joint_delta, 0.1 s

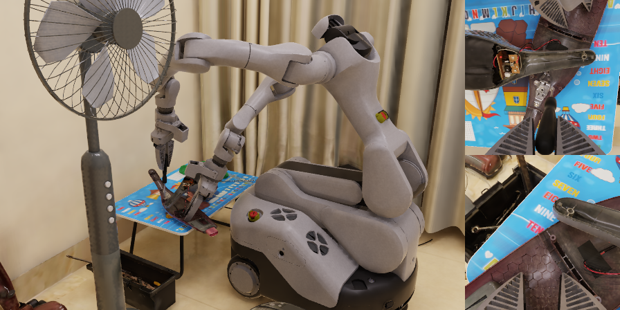R joints 21 10 -115 -71 121 -19 -45, 435 266 22, 37 31 -88, 64 -77 0, 39. L joints -62 51 133 -88 28 -40 -33, 570 244 189, 22 -14 -96, -6 99 -15, 24. Camera -689 1515 875, 56 -76 -34, -81 -59 0

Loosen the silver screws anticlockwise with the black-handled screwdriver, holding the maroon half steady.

R499500500501502497502501 L503497499501500501501476
